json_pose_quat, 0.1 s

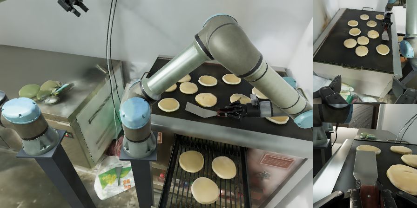R 194 -641 186, 25 91 -33, 97 -24 7, 28. L 482 76 593, -6 -69 -72, -100 8 0, 87. Camera -530 -344 849, 76 5 -65, 4 -100 -2
{"right": {"position": [0.194, -0.641, 0.186], "rotation": [0.332, -0.630, -0.519, -0.473], "gripper": 0.028}, "left": {"position": [0.482, 0.076, 0.593], "rotation": [0.275, 0.629, -0.682, 0.252], "gripper": 0.087}}

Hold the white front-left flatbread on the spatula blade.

{"right": {"position": [0.194, -0.640, 0.184], "rotation": [0.332, -0.629, -0.519, -0.473], "gripper": 0.046}, "left": {"gripper": 0.088}}
